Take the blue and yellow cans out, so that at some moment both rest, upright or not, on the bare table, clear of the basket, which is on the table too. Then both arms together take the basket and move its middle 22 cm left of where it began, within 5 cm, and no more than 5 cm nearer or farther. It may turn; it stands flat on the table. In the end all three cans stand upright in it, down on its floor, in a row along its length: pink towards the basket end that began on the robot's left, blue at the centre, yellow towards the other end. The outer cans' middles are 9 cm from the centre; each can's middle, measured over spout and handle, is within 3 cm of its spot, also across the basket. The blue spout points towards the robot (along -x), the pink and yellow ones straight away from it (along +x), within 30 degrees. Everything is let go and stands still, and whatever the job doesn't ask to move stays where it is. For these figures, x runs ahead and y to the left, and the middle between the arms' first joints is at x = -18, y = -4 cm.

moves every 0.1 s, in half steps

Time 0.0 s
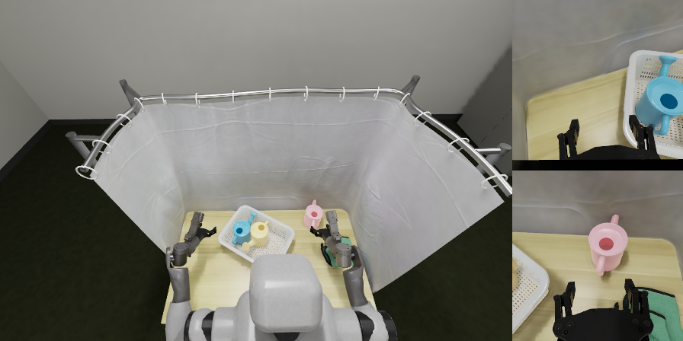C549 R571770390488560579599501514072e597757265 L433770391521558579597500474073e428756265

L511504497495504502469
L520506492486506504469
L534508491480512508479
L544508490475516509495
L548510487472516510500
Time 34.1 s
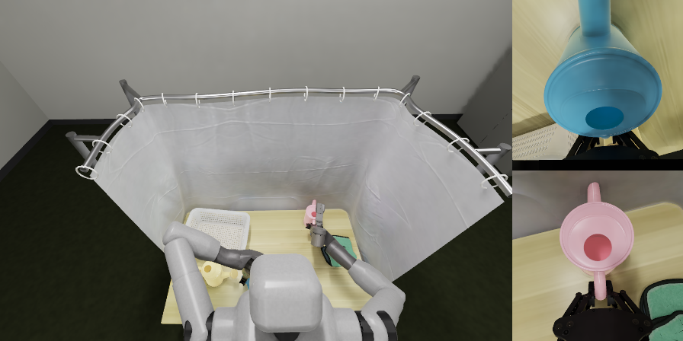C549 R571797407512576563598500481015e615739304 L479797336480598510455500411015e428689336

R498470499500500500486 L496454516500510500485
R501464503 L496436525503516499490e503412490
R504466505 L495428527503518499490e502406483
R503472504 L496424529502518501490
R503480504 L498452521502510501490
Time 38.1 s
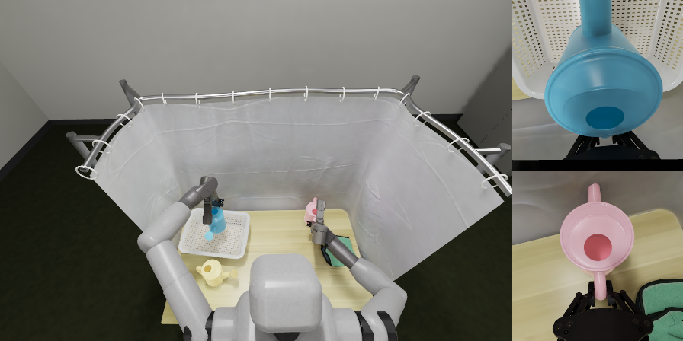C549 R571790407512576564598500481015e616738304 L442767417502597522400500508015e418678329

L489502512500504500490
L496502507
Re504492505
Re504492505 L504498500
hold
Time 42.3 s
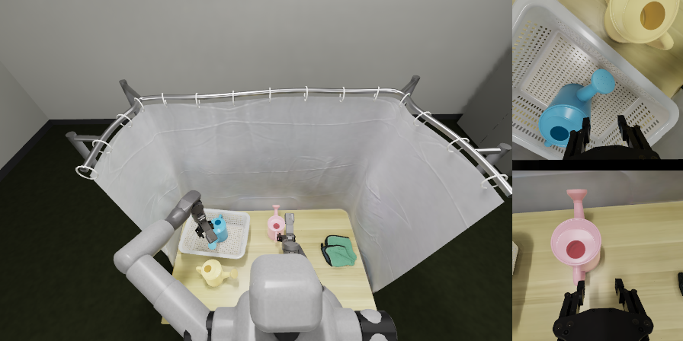C549 R531780384500575567600500499045e575761281 L431777381506600493422500437041e402680314

R571488504505498498500 L480500440490464490500
R572488505505496498500 L479500437490464490500
R571488504504496500500 L481500438490464490500
R574488506505496498500 L483500439490464488500
R571488504505496498500 L483500439492464489500
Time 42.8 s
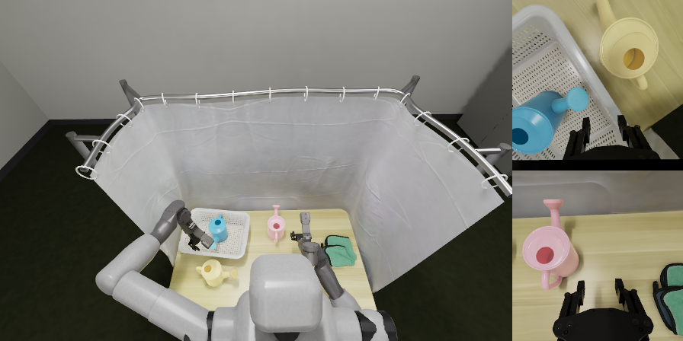C549 R547776385497571570600501503045e591759278 L426777365518598489447500415041e394683300

R572488505505496498500 L481500438493464487500
R571488504504496500500e589466491 L483506439494464486500
R571488504505498498500e592458493 L484512441493464487500
R548492503 L491508461496478491500
R538494502501498498500 L494514472498486495500
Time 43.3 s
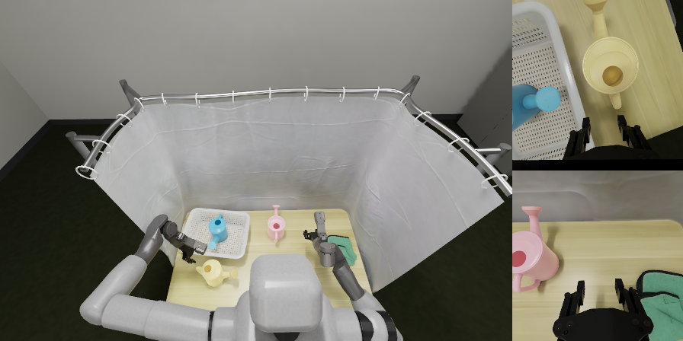C549 R561774386495569572600501506045e609752276 L423779353531595491471500404041e389688284

R536494501502496501500 L494520474498486495500
R544492503e559460495 L492524473498484495500
R531496501e552462501 L493518478498488495500
R524496502502498496500 L496514482499492497500
R518496500 L498510487499494497500
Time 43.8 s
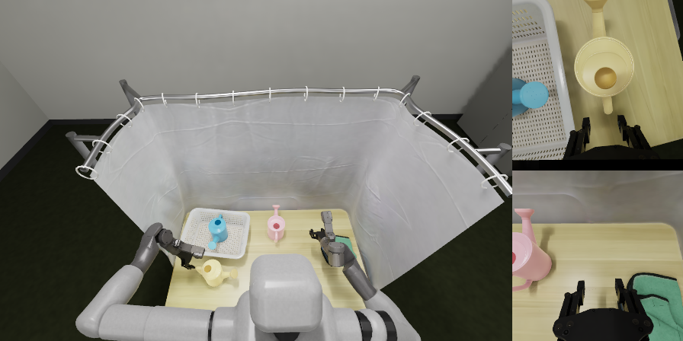C549 R569773387494568573600500508045e619745275 L421783348535593494481500402041e388691278

R518496500 L498510490
R515496501502498501500 L498508492499496497500
R513498500e523478494 L498508492499494497500
R519498499 L498508492
R514498499 L498508492498496499500
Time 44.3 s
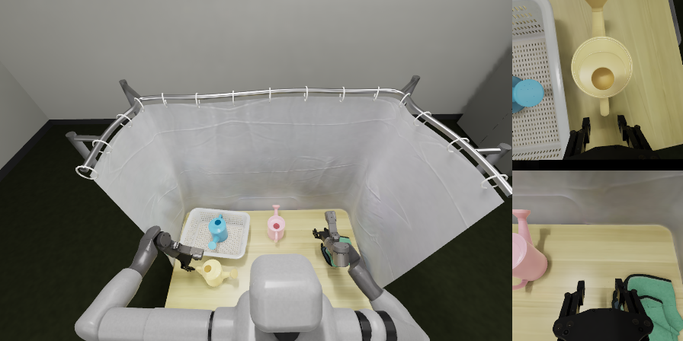C549 R572772387493567574600501509045e623741274 L421784347537593495484500401041e388692276

R509498500 L499506493
L500504496
hold
hold
L504520497
L509538496
